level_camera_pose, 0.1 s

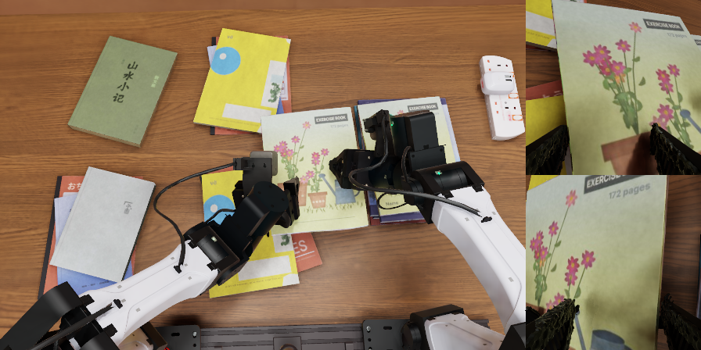R 159 769 278, -44 81 39, 90 43 12, 58. L 31 783 251, 38 60 70, 91 -39 -16, 58. Camera 897, 0 95 32, 100 0 0
R540692319456581539590543512058 L508696313538560570591461484058

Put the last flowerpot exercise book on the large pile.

R547687321443573538582550527058 L529686317545553572586452482058
